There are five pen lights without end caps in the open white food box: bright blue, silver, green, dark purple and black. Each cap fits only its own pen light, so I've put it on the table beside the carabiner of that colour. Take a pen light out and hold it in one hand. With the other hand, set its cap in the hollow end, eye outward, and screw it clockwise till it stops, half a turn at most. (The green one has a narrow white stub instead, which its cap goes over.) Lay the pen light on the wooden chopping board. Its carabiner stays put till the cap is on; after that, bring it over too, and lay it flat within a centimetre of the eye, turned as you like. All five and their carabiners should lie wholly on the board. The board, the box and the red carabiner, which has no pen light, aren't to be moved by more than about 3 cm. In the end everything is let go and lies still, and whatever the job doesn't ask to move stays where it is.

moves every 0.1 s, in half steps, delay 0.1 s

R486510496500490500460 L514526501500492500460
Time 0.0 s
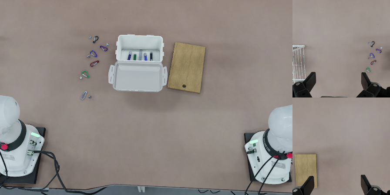C566 R621669452503600500599497484087e628613334 L375665463500600496600500493088e366614349

R472520495499478499460 L527554500500484500460
R458530492499468499460 L541576501501478501460
R463526495500472497460 L538564498501482501460
R463528495500472497466 L543564494501480501472
R465528494502468496474 L542564493503478500481
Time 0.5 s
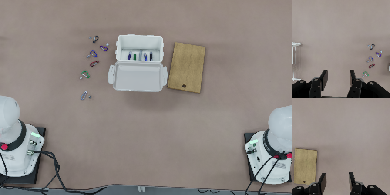C566 R615672451503600498600497497035e627613334 L380676464500600495600500502036e367614349

R464530492502464496486 L544572496504474502493
R472524493502472496500 L534556494503480500500
R471524491502470496500 L536558489503478500500
R471524491503468495500 L537560491503476500500
R467528489503462495500 L544570493504474502500
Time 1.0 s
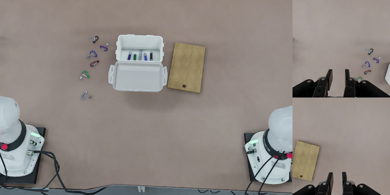C566 R608678450503600498599497515021e626613334 L386688464500600495599501515028e368614349

R475520490503470495500 L536554492503480500500
R474522488502470493500 L540558494503480500500
R474522488502468493500 L540564497503478500500
R469526490502462493500 L545574500504474502500
R478520493503470495500 L535560501503480500500
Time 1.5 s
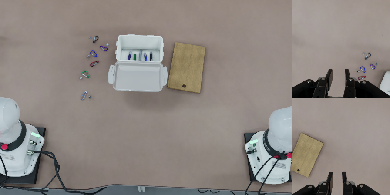C566 R601683448504600498594497533021e625613334 L393701463500600496596501528028e369614349

R476522491503470495500 L538564501503480500500
R475524493502468493500 L537566502503478503500
R468528491502462493500 L542576503503474503500
R476520494502470493500 L534558502503480503500
R473524494502470493500 L535562504503480503500
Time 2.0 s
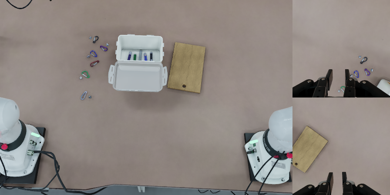C566 R594687447506600498587496550021e623613334 L401714463501600496592500540028e370616353

R473526497502468493500 L534566505504478504500
R466530498502462493500 L537574505504474504500
R476524500503470495500 L528558505504482504500
R473526500502470496500 L531562505504482504500
R472528498500468494500 L532566506504480504500
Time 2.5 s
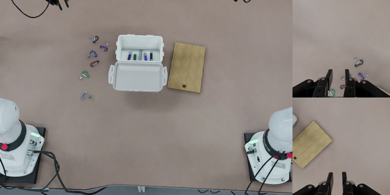C566 R588692445507600498577496564021e622613334 L408726463502600496586500551028e372618357

R466530498500462494500 L537576505505476506500
R473524500500470494500 L528560505504482507500
R470526500500470494500 L531564505502482506500
R469528501500468494500 L532566506504480504500
R465532499500462494500 L536576508504476504500
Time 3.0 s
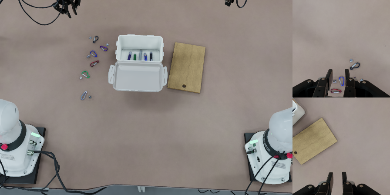C566 R581697443509600498564496577021e621614335 L414738462502600497578500562028e374621363

R473526503502470496500 L526560509504482504500
R472526501502468496500 L528564507504480504500
R469526501500466494500 L529566509505478506500
R465530499500462494500 L533574511505476506500
R451540496499454493500 L538582509505470506500
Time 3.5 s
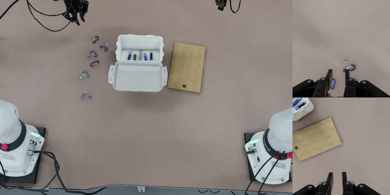C566 R575702442510599498548497587021e619615338 L421751462502600497569500572028e377625369

R442548495499448493500 L541586510505466506500
R435552493498444494500 L532574512505466506500
R434554495498442494500 L523560514504470504500
R432554496495440494500 L512546519504480504500
R434552497495440494500 L504536523504488504500
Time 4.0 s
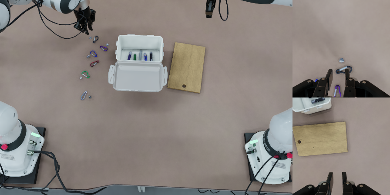C566 R563711439513599498518499598021e616617342 L427766460502600498554501584028e382631374

R432550499495440494500 L500520524504494504500
R429548501496440496500 L499510523504496504500
R428546503496440496500 L500502521504498504500
R426546504493440495500 L499498520505498506500
R423546504493442495500 L500496518505500506500
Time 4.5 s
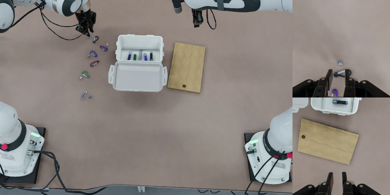C566 R550721435516599499482504598021e612620348 L427769461502600497552501585028e383633376

R422546505493442495500 L499498517504500504500
R422548505492442497500 L502498514
R422548505492440497500 L501502510
R422548505492440497500 L498502504
R422548505492440497500
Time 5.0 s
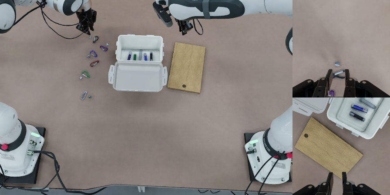C566 R537731433519598499449511585021e606626355 L427768463500600500552500585028e383633376

R420548504490442495500
R420548504490442495500
R420548504489442496500
R423546501488442495500
R425546500488442495500
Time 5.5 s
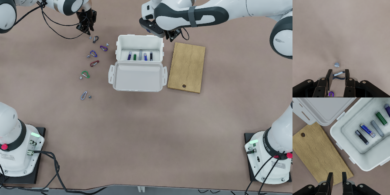C566 R524741431520598500423516561021e599634362 L427768463500600499552500585028e384634377

R425544500488444492500
R445530504492460494500
R450526504490458495500
R454522506490456495500
R468512507492464497500
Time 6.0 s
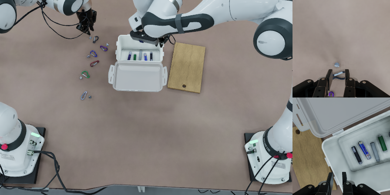C566 R513749429522597500409521535021e593642367 L427768463500600499552500585028e384634377

R471510507490460495500
R473510505489456494500
R474512504489454494500
R474514504490458495500
R477514504493464495500
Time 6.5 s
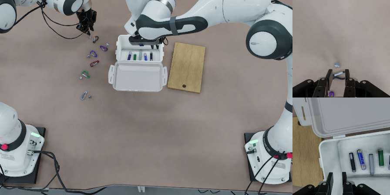C566 R509752428524597499404524511021e590647369 L427769463500600499552501585028e384634377

R484514506495476497500
R488512508497486497500
R494512508500492497500
R494512508500494497500
R495508507500494497500
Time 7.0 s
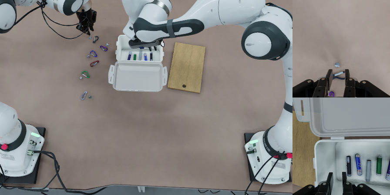C566 R508756428525597499403525502021e588650371 L427768463500600499552501585028e384634377

R493502507
R492498509
R492496509
R494494508
R494496508
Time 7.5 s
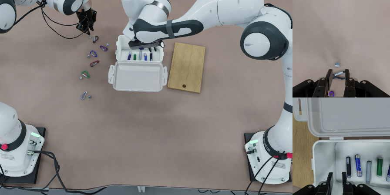C566 R507756429525597499403525502021e588651371 L427768463500600499552501585028e384633377

R496496504
R497498503
hold
hold
hold
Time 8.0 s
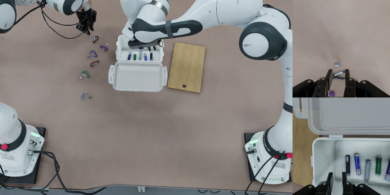C566 R507756429526597500403526500021e587652371 L427768463500600499552501585028e384634377

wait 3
R499526496 L494526500
R495552494500500503500 L486550499
R493572493 L489554502
R491580492 L491552508
R492574494 L495544515
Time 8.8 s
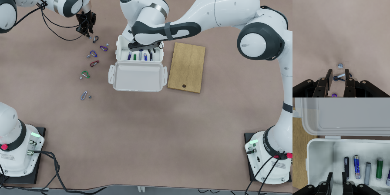C566 R506763428526597499403526498021e586655373 L426772461500600497552503586028e384634378

R493560498504504504500 L496534517
R493546504505504503500 L496526517
R495534507505506503500 L495522515507500499500
R495522507505506503500 L495518515507500499500
R494520508505506503500 L496516514
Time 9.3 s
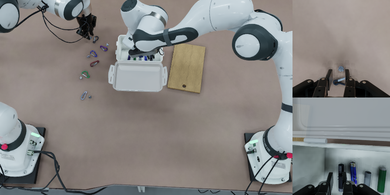C566 R506772428525597498403525497021e585659374 L426775461500600498552502586028e384636379

R494520508507506502500 L496516514
R494520508507506502500 L496514514
R495522507507506502500 L496514514
R497522503505506503500 L496514514
R498516504505506503500 L496514511
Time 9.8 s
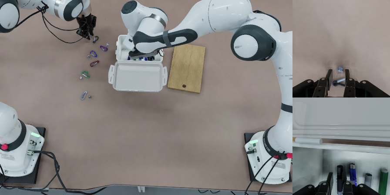C566 R506774428525597498403525497021e585660375 L426776462500600499552501586028e384636379

R498512504505506503500 L498510507
R498508504507506502500 L501506504
R498506504507506502500
R498506504505506503500
R498506504505506503500 L501496501
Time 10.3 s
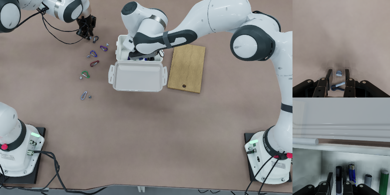C566 R505775428525597498403525497021e584661375 L425778463500600500552500586028e384637380

R501504501504506502500 L501496501
R504504499 L501496501
R504502496 L501496501
R503498497 L501496501
R503496497 L500496503
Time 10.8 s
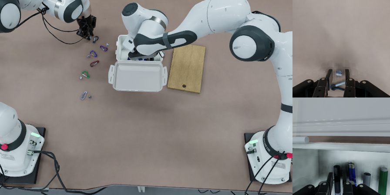C566 R505777428524597499403524500021e584661375 L426778462500600500552500586028e384637380

R504494499 L500496503
R503492500
R503492500
R503494500
R503494497
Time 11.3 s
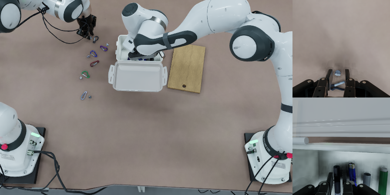C566 R505776428524597500403524500021e584661375 L426777463500600501552499586028e384637380

R503498497
hold
hold
hold
hold
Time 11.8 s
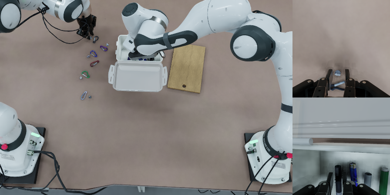C566 R506776428524597500403524500021e584660374 L425777463500600500552500586028e384637380

hold
R499502499 L499502499
R499506499 L499506499
R499508499 L499506499
R499508499 L500508500
R497510500 L500510500
R497510500 L500510500
R494512500 L500512500
R494512500 L500514500
R494512500 L500514500
R494514500 L500516500
R494514500499500501479 L500518500
R494512500499500501479 L500518500
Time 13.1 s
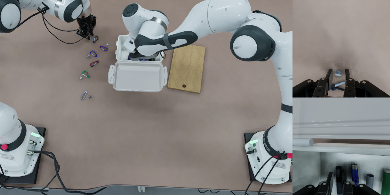C566 R506777428525597500403525500020e585660375 L425777463500600500552500586028e384637380

R493512501499500501479 L500520500500500500494
R492512499499500501486 L500520500500500500494
R492510499499500501486 L501520501500500500491
R492506499499500501486 L501520501
R492504499 L503514503500500500494
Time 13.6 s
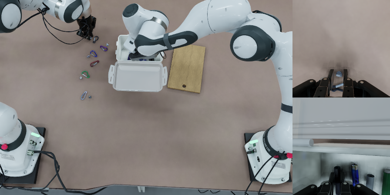C566 R506777428525597500403525500014e585660375 L425778462500600500552500586020e385637380

R493500501 L503510503
R493470501 L503508503500500500481
R491440502 L501506504500500500484
R491410502 L501504504500500500484
R496414498 L501504504500500500487
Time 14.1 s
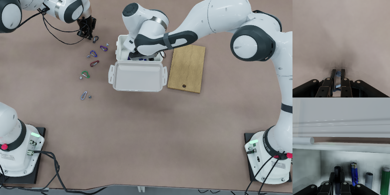C566 R505774429524597501403524501013e585659374 L425779462500600500552501586013e385638380

R500414497500510506490 L501502504500500500487
R503420500501520513490 L501500504500500500487
R507428502502532520490
R510434502501540526490 L503500503
R513440499501542528490 L510470499500502497490
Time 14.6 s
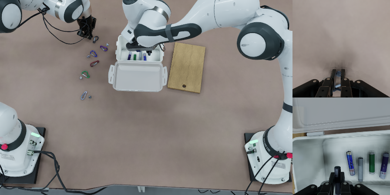C566 R503761432516599502402515513013e589652372 L425778463500600500552500586013e385637380

R513442497500540527490 L517442495500506494490
R513452491500532521490 L519434494499506493490
R510452491499530520490 L535422485498512486490
R506452489499532520490 L548420479498518480490
R505456490497528518490 L547434475499518477490
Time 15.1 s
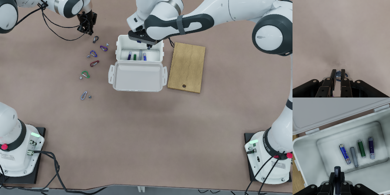C566 R503754434501600501406501535013e596644371 L429768464502600501555498583013e384633376

R505454493496530520490 L552438468497518473490
R504452496496532520490 L555440462498520470490
R506456498496530520490 L550446463496520471490
R506454498496530520490 L553442464499520472490
R504452499494532521490 L556436464500522470490
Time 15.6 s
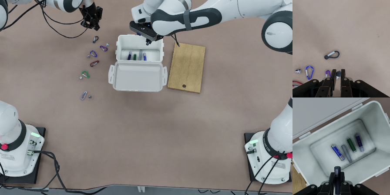C566 R502748436489599501415490552013e601640370 L440757461515599501564490577013e381629372

R504454496495528518490 L552442465502520472490
R504452499493530519490 L553438464503520470490
R503452500492530521490 L555436465503520470490
R503456500493528519490 L547442469505518472490
R503456500492528521490 L550438472505518472490
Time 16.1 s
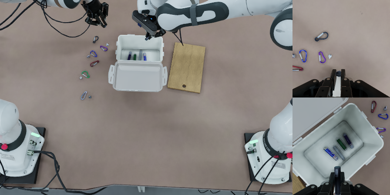C566 R502742438477597501428482567013e605637369 L451746456529596499571479568013e378625368

R503458500490530522490 L554436471506520471490
R501462499490528519490 L548442473506518473490
R503462497490528519490 L550438472507518472490
R501464499489530521490 L551434471509518471490
R502466496489526521490 L544440474509516474490
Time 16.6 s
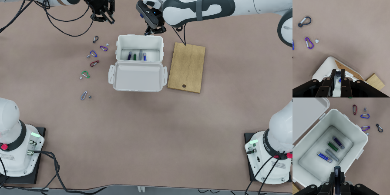C566 R501738441465594501444478580013e609635369 L463735453542591498574467558013e377622364

R502466496488528519490 L544438474512516474490
R503466497486530520490 L548436476512516474490
R502468496488526519490 L544442477512514474490
R502468496486528520490 L545438479513514472490
R502466496483528523490 L548434479514516471490
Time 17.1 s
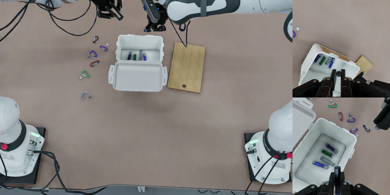C566 R501736442454589501462479590013e613634369 L474723448554584497574454548013e376620361

R500468494486524520490 L536446484513512475490
R500468497483526520490 L536450487513512475490
R497470497483526520490 L535458491513510475490
R496470496485524519490 L532464493511508477490
R495470497483524520490 L530474498511506479490
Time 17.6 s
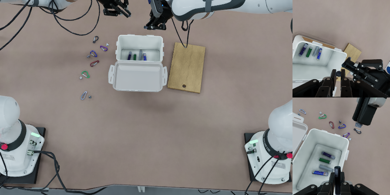C566 R501733443444583501479484597013e617633369 L483715444564576496572442538013e376619358

R493470498482524522490 L528484502511504482490
R492472499482522522490 L527490506509502484490
R492476499486514518490 L516494509509500486490
R490478501488512516490 L513502512506498489490
R487480501488512516490 L513510515505496490490
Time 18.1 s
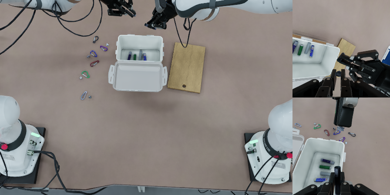C566 R502731444437578502492492599013e621633370 L487712442568574496571437532013e376619358

R484478500486514518490 L513516515503496492490
R484476500486514518490 L516518515503496492490
R486476502488514519490 L519520515503496492490
R487476501491510516490 L519516515503496492490
R487480501492506512490 L516512515503496492490
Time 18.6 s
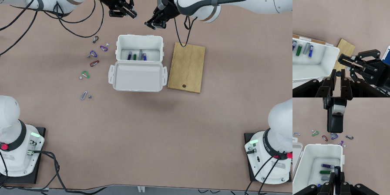C566 R502730444432574502501498600013e623634371 L488715442568573496570437533013e376619359

R489480499495502510490 L512506516503496492490
R486480499497502508490 L510502518506496492490
R486478499497500508490 L509500519506496492490
R486478499497500508490 L509500516505496493490
R490482501498500507490 L508502512502498493490
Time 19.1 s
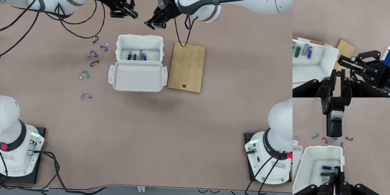C566 R501729444431572502502499600013e624634372 L489715443569573498569436533013e377620361

R494488502 L505502509500498494490
R496494504 L502500506
R497498503 L500498506
R497500503 L498496504
R496500501 L499494501
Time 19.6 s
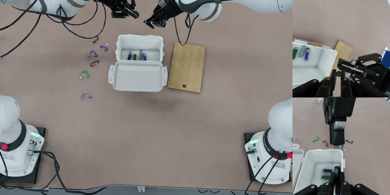C566 R500728444429571501502501600013e625635372 L490716444570571499567434533013e376621362

R497498503 L500496500
hold
hold
hold
hold
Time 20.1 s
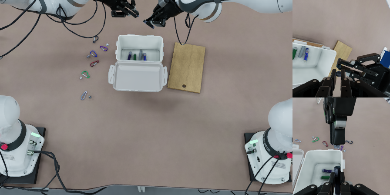C566 R500727444429571501502500600013e626635373 L490715445571571499567434533013e376621362

hold
hold
L499500499473474500490
L499500499448448501490
L497500497425426503490
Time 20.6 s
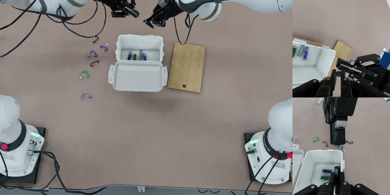C566 R500727444429570501502500600013e625635373 L490715445572570499563436545013e376621362

L497502497413416505490
L506510495429430504490
L513516494447448504490
L517518493466466504490
L519520497474472504490
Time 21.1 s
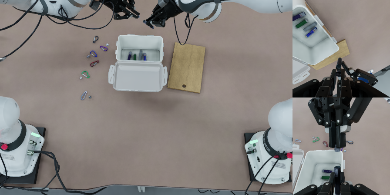C566 R500727444429570501502500600013e625635373 L491717444571570498537465586013e378621362

L517522501479476503490
L517522507481476503490
L518520508483478502490
L518518511479474503490
L518516511473468503490
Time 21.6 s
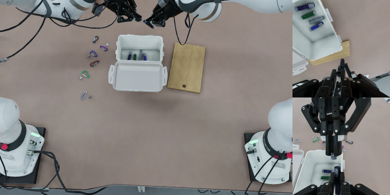C566 R500727444429570501502500600013e625635373 L493720443571570497527476593013e379622363

L515512511479474503490
L511508509487482503490
L508506509494488502490
L505504509497492503490
L504504510497492503490
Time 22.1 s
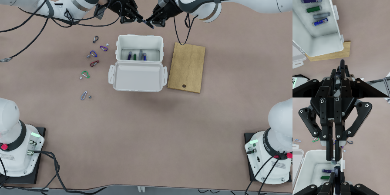C566 R500727444429571501502500600013e625635373 L495721443571570497519485597013e380623364

L504504510497494503490
L504504507
L504502504
hold
hold
